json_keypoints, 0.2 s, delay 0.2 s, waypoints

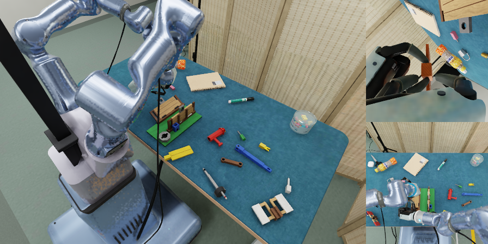R 335 108 195, 93 19 -32, -37 63 -68, 26, tips -6 72 133, -4 121 140, -12 86 85, -30 85 81, -49 91 78. L 354 110 187, -40 57 -72, 52 -50 -69, 21, tips -8 72 134, -6 118 141, 5 86 86, 23 87 81, 41 93 79. Camera -130 -521 780, 49 47 -73, 68 -73 0
{"right": {"points": [223.5, 84.7, 233.3, 343.3, 93.5, 210.8, 326.2, 122.7, 179.0], "thumb": [-5.7, 71.8, 133.2], "index": [-4.2, 121.3, 140.0], "middle": [-12.1, 86.0, 85.2], "ring": [-30.1, 85.5, 80.6], "little": [-49.2, 91.0, 77.9]}, "left": {"points": [402.1, 41.2, 273.1, 364.8, 99.9, 173.2, 343.4, 120.1, 201.4], "thumb": [-7.8, 72.4, 133.5], "index": [-6.0, 118.4, 140.6], "middle": [4.7, 86.0, 85.6], "ring": [22.6, 87.0, 81.0], "little": [41.2, 93.4, 78.5]}}

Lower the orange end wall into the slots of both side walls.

{"right": {"points": [230.8, 86.2, 230.0, 351.8, 93.3, 210.1, 332.7, 126.3, 174.5], "thumb": [-5.8, 73.3, 132.8], "index": [-4.1, 119.9, 139.6], "middle": [-12.1, 85.9, 85.2]}, "left": {"points": [401.3, 41.1, 272.9, 358.6, 105.0, 180.2, 348.2, 115.0, 194.0], "thumb": [-7.8, 72.0, 133.6], "index": [-6.0, 118.1, 140.5]}}
